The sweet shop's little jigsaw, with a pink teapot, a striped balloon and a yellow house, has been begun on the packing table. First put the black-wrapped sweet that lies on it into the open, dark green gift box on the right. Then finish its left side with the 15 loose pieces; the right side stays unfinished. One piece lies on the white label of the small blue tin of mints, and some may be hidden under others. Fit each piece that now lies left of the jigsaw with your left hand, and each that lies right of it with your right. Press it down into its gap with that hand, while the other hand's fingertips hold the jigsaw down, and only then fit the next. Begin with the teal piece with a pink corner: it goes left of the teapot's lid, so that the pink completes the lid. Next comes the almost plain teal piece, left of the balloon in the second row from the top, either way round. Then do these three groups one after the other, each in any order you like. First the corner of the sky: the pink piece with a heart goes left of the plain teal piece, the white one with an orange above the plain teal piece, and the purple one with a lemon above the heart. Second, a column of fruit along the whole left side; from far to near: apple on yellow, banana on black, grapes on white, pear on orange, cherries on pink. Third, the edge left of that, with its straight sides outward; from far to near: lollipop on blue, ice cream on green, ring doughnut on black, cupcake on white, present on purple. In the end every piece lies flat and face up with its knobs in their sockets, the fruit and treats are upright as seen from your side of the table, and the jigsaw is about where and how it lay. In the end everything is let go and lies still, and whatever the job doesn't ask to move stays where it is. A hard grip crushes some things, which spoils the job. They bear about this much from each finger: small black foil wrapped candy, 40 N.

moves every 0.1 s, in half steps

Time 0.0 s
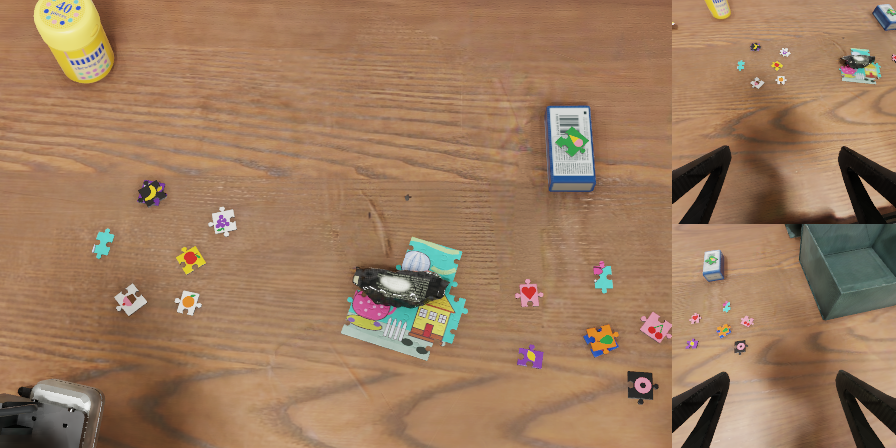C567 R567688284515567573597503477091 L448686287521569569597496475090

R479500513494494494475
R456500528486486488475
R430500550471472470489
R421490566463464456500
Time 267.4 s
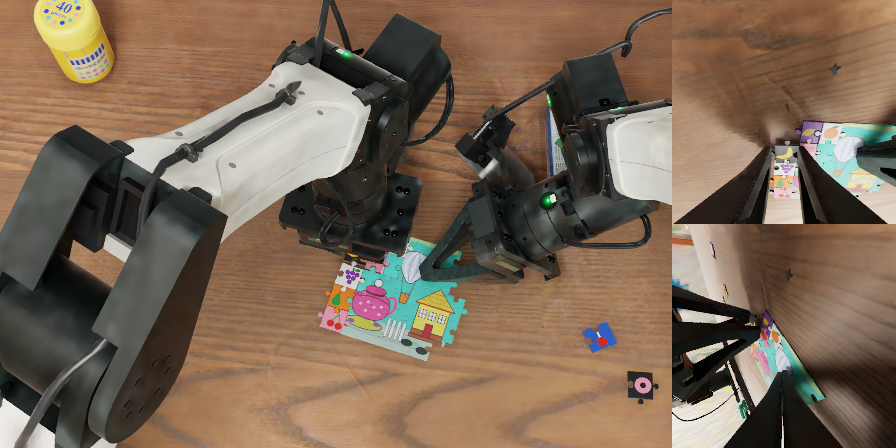C567 R507711329419557486556582507000 L493712333500600498596499472022

R532564479492502470500
R532564479492502470500
R532564479492502470500
R531564478492502470500
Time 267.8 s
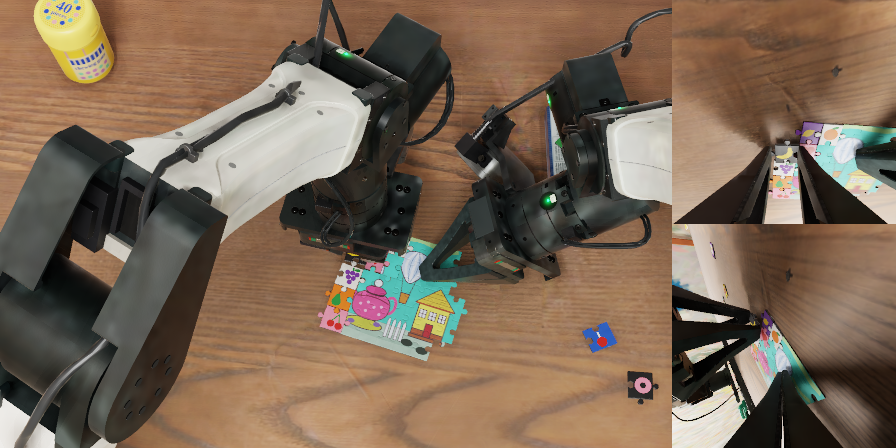C567 R507711329419557486556582507000 L493712333500600498596499473022

R531564478492502470500
R532564479492502470500 L497498498499506502500
R532564479492502470500 L494498499501512503500
R532564479492502470500 L496496500501512503500
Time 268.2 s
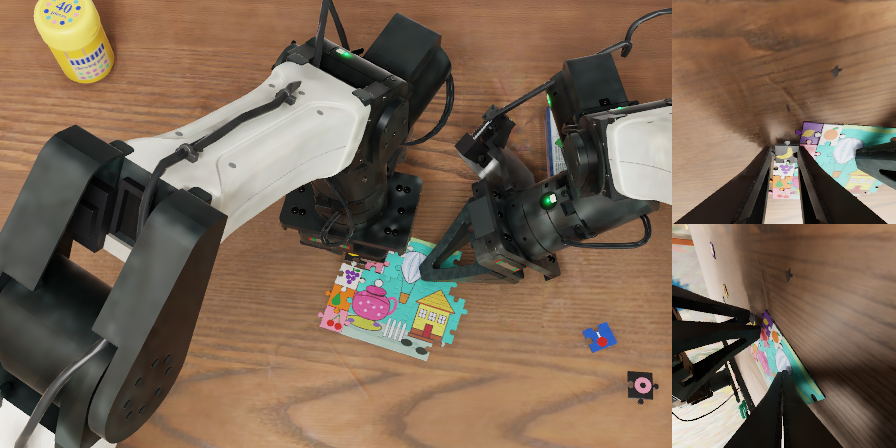C567 R507711329419557486556582507000 L493712333500600498596499473022

R531564478492502470500 L496496500499510502500
R531564478492502470500 L497496498499508502500
R531564478492502470500 L496496500499506502500
R532564479492502470500 L496498500501506503500
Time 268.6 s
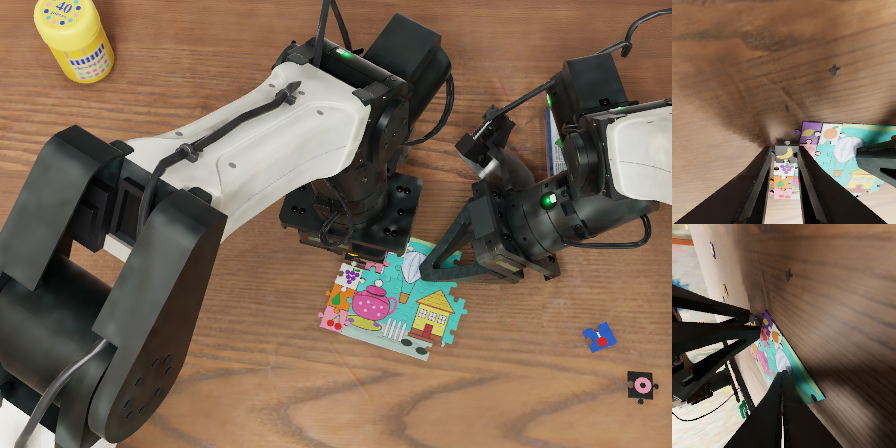C567 R507711329419557486556582507000 L493712333500600498596499471022

R532564479492502470500
R532564479492502470500
R531564478492502470500
R531564478492502470500
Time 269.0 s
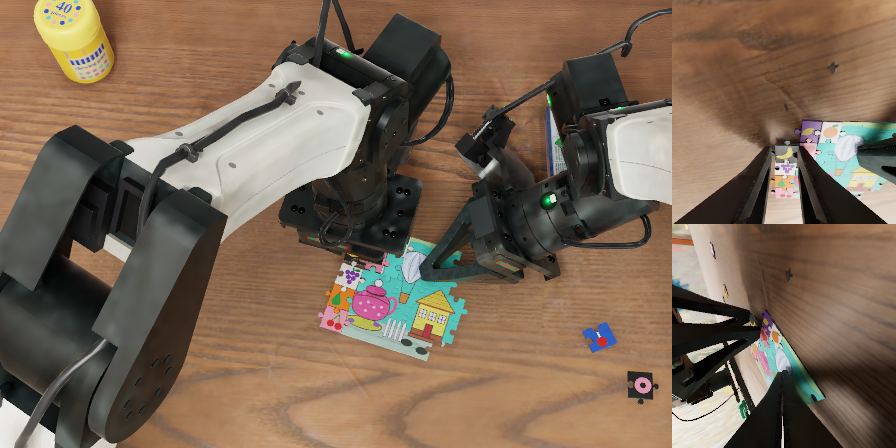C567 R507711329419557486556582507000 L492712333500600497595499469022

R532564479492502470500
R532564479492502470500
R532564479492502470500
R531564478492502470500
R531564478492502470500
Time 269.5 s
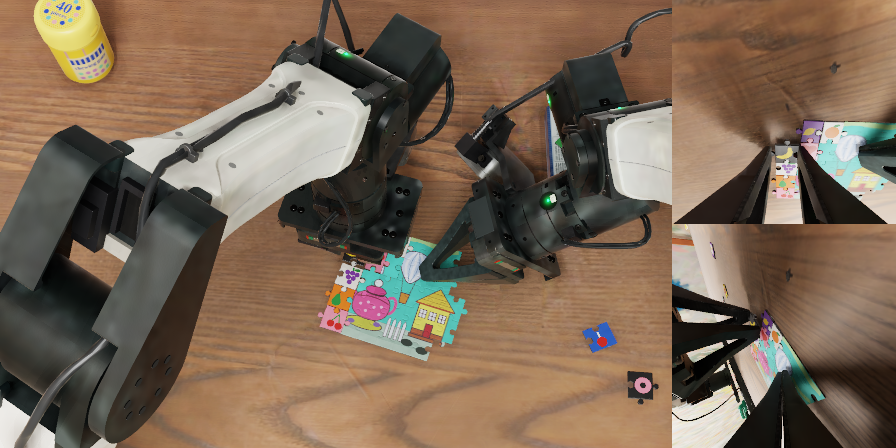C567 R507711329419557486556582507000 L492712333499600498595500469022

R531564478492502470500
R532564479492502470500 L502498501500500500514
R532564479492502470500 L502498501500500500512
R532564479492502470500 L502498501501500498507
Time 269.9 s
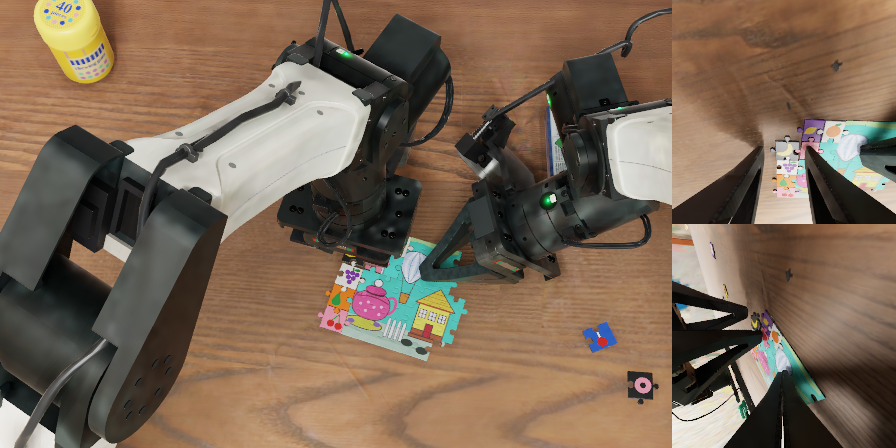C567 R507711329419557486556582507000 L492712333499600497595500469034

R531564478492502470500 L503498502
R531564478492502470500
R531564478492502470500
R532564479492502470500 L502490504
R532564479492502470500 L504482505505500496500
R532564479492502470500 L507476508506500494500
R531564478492502470500 L507472508507500495500
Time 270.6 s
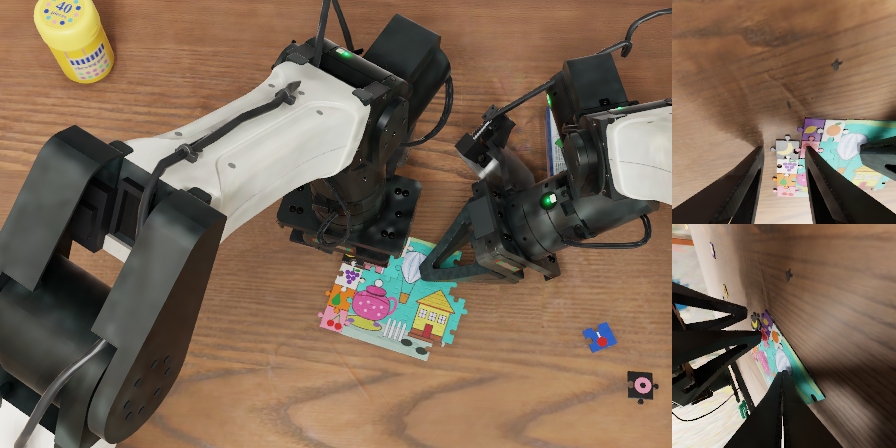C567 R507711329419557486556582507000 L492712333499600497595500469034

R531564478492502470500 L503474515512500495500
R532564479492502470500 L500476521518500496500
R532564479492502470500 L499482518514500499500
R532564479492502470500 L493488508509500500500
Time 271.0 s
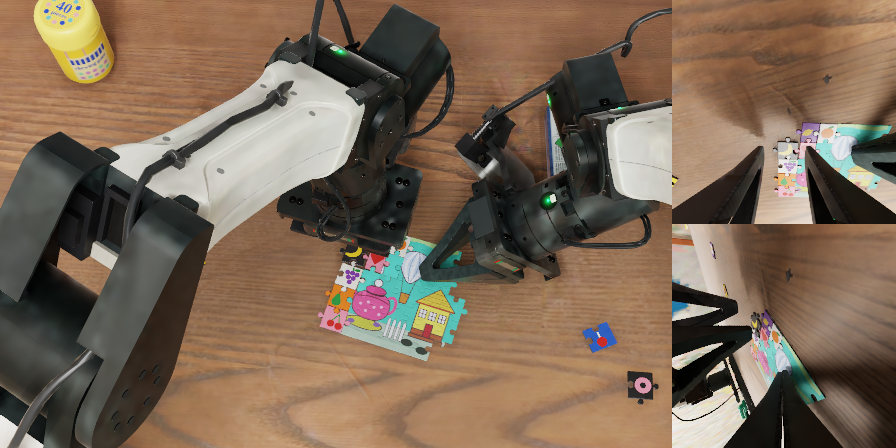C567 R507711329419557486556582507000 L492710335500600503595501469034

R531564478492502470500 L496492502
R531564478492502470500 L497492501
R531564478492502470500 L499490502
R532564479492502470500 L499490502
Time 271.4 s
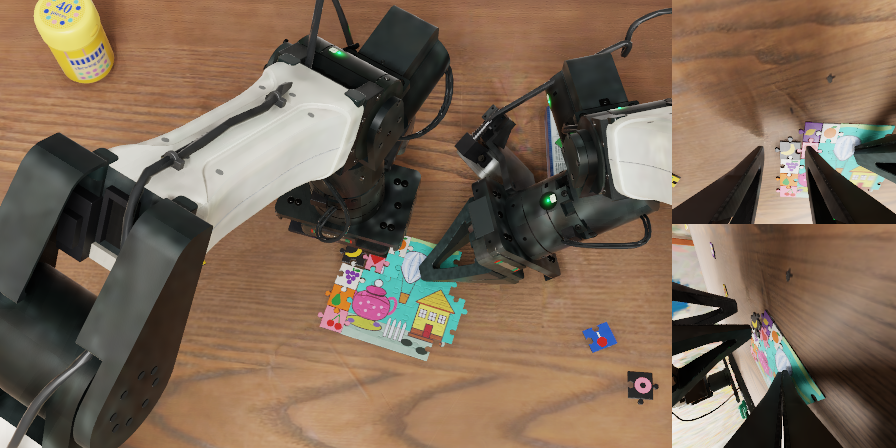C567 R507711329419557486556582507000 L492709335500600504595501469034

R532564479492502470500 L499492502
R532564479492502470500 L499496502
R532564479492502470500
R531564478492502470500
R531564478492502470500
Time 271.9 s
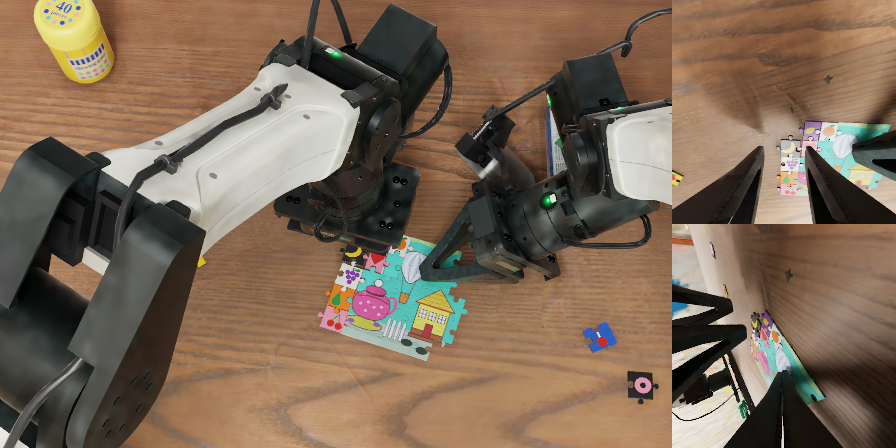C567 R507711329419557486556582507000 L492709336500600505595501469034

R531564478492502470500 L501500503503500499466
R532564479492502470500 L502498505506500497466
R532564479492502470500 L501498503504500498489
R531564478492502470500 L500500500
